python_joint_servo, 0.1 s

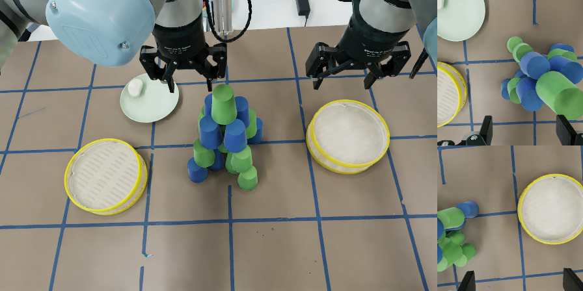R joints 92 -91 89 -92 -91 6, 503 -221 361, 6 -2 -100, -7 -100 1, 89. L joints -108 -102 -73 -95 90 -17, 510 62 370, 1 1 -100, -3 -100 -1, 68. Camera 188 -5 813, 40 4 -91, -2 -100 -5
right.servo_j([1.614, -1.581, 1.545, -1.606, -1.581, 0.102])
right.gripper.move(0.089)
left.servo_j([-1.892, -1.787, -1.266, -1.660, 1.578, -0.297])
left.gripper.move(0.068)

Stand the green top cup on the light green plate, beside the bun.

left.servo_j([-1.979, -1.892, -1.137, -1.692, 1.576, -0.408])
